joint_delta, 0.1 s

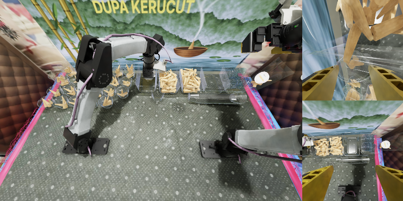R joints -14 76 98 -82 -6 -11, 275 -356 317, 50 -1 -86, -2 -100 0, 94. L joints -36 135 115 -56 -10 56, 434 37 52, 29 1 -96, -96 2 -29, 64. Camera -82 5 557, 52 2 -85, 3 -100 -1

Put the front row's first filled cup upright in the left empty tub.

L500500500500500500495
